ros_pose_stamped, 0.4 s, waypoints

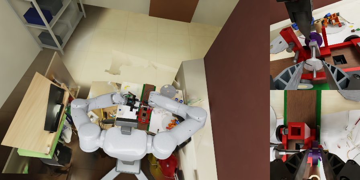R 388 -157 103, 20 -3 -98, -10 -99 1, 21. L 388 -70 80, 6 -88 -48, -96 8 -28, 37. Camera -155 -47 1355, 48 3 -88, 10 -99 2
right_pose: {position: {x: 0.3876, y: -0.1571, z: 0.1026}, orientation: {x: 0.994, y: -0.049, z: 0.101, w: 0.011}}
right_gripper: {position: 0.0209}
left_pose: {position: {x: 0.3878, y: -0.0701, z: 0.0796}, orientation: {x: 0.526, y: -0.679, z: 0.427, w: 0.283}}
left_gripper: {position: 0.0368}

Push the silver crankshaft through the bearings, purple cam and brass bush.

right_pose: {position: {x: 0.3861, y: -0.1577, z: 0.1084}, orientation: {x: 0.994, y: -0.050, z: 0.100, w: 0.010}}
right_gripper: {position: 0.0208}
left_pose: {position: {x: 0.3872, y: -0.0722, z: 0.0796}, orientation: {x: 0.526, y: -0.679, z: 0.426, w: 0.283}}
left_gripper: {position: 0.0000}
